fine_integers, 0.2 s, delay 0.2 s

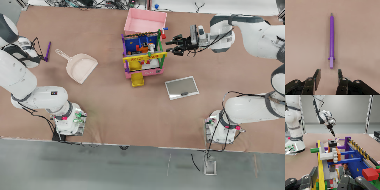R 379 -117 307, -1 96 -29, 100 2 3, 42. L 387 817 81, 44 4 -90, 10 -100 0, 34. Camera -207 10 1090, 32 1 -95, 5 -100 1
37875,-11743,30713,-13940,-14538,-10640,4235,38735,81682,8126,-30361,-1511,-7056,3360

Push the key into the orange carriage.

37855,-11755,30695,-13946,-14532,-10615,4190,39415,81511,6480,-30386,-1508,-7076,3419
